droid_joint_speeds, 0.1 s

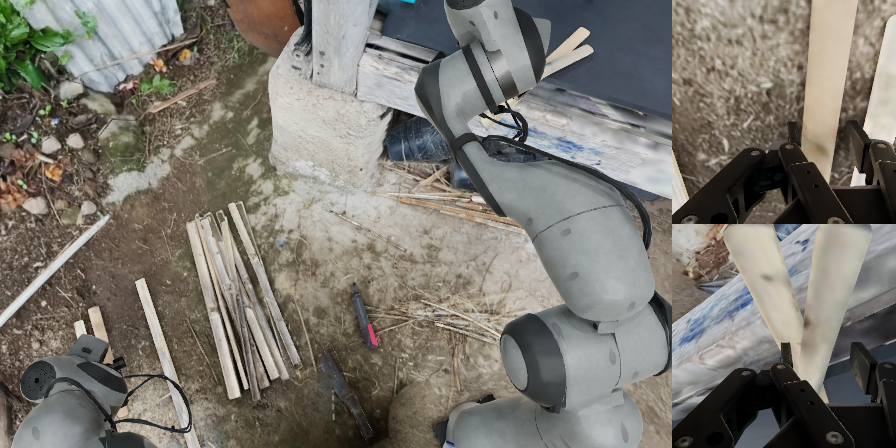R joints -22 3 7 -87 -31 99 77, 556 -593 525, 1 -52 -85, 100 3 0, 46. L joints -7 25 16 -135 -34 165 41, 527 432 25, 16 0 -99, 0 100 0, 38. Camera 144 -8 1271, 36 -18 -91, -45 -89 0

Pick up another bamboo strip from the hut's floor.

[0.00, -0.01, -0.01, -0.09, 0.00, 0.07, 0.03, 0.47, -0.05, -0.08, 0.06, -0.03, 0.07, -0.05, -0.06, 0.57]
